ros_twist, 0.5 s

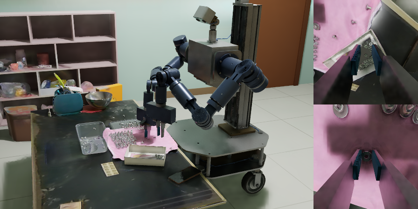R 406 13 13, 7 8 -99, 34 -94 -5, 18. L 405 231 120, 1 0 -100, -50 87 -1, 19. Camera 958 1674 848, -33 -88 -34, -94 35 0

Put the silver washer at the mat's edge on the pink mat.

right_twist: {linear: {x: -0.002, y: 0.000, z: -0.004}, angular: {x: 0.00, y: 0.01, z: 0.00}}
right_gripper: {position: 0.011}
left_twist: {linear: {x: 0.000, y: 0.000, z: 0.000}, angular: {x: 0.00, y: 0.00, z: 0.00}}
left_gripper: {position: 0.019}
